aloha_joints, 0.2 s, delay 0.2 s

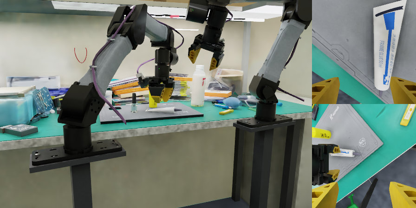R joints 65 67 68 -79 25 115, 151 -153 208, 45 -2 -89, -72 -60 -35, 58. L joints -52 138 126 -83 1 -90, 268 -46 68, -7 6 -100, 61 -79 -9, 59. Camera -582 382 238, 89 -42 -19, -43 -90 -1
[-0.913, 2.413, 2.196, -1.449, 0.024, -1.571, 0.63, 1.129, 1.178, 1.182, -1.381, 0.428, 2.016, 0.63]

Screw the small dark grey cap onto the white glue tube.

[-0.911, 2.375, 2.178, -1.446, 0.027, -1.569, 0.64, 1.129, 1.178, 1.182, -1.381, 0.428, 2.016, 0.64]
